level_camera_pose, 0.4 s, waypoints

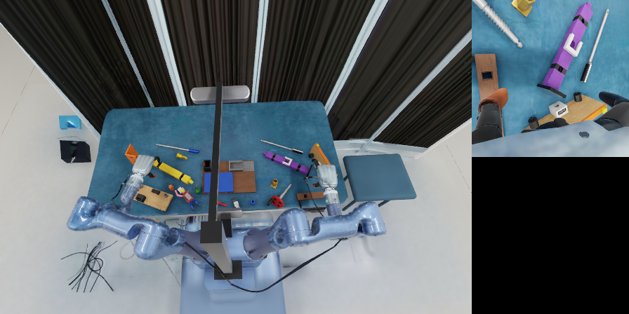R 366 1091 497, -30 84 45, -5 -48 88, 102, tips -1 74 136, -7 164 134, -13 79 74, -29 85 66, -47 88 59. L -408 1132 545, 36 92 16, 15 -23 96, 60, tips 0 91 126, 14 145 136, 23 76 91, 36 82 76, 55 87 71. Camera 1265, -1 88 48, 100 1 0
R591773374470584545495452588102t500500500i500500500m500500500r500500500l500500500 L398783386536592516515477596060t500500500i500500500m500500500r500500500l500500500

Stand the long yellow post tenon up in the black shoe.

L408800395524596488547499588056
